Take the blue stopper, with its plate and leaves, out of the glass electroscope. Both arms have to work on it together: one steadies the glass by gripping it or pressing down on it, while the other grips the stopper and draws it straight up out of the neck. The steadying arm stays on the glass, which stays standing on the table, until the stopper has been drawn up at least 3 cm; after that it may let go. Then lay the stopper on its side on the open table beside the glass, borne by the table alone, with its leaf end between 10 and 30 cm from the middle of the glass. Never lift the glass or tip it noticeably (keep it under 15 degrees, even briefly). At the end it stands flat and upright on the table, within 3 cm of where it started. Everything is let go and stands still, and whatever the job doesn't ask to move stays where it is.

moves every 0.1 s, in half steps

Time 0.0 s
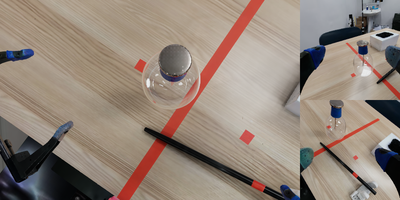C580 R529657247481540590595484527095e511620158 L472647279587492549550510414095e406617219

R491510515502496503500 L509508506496506505500
R484520534506492508500 L519516511492512510500
R474538558507488514500e552538535 L538528521489522517500
R468550571509486518500e560546551 L553536530489530519500
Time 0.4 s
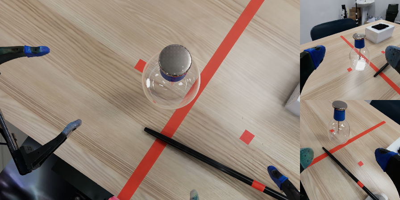C580 R526662255474535590594491531095e515625162 L476653281592504540540507408095e405620224

R464556576508486516500 L566542535489534519500
R465558578507488514500 L572548536488534522500
R469552573509490513500e531544573 L569544536490530518500e509540609
R474546565508492512500e535532568 L564536535493524514500e514530608
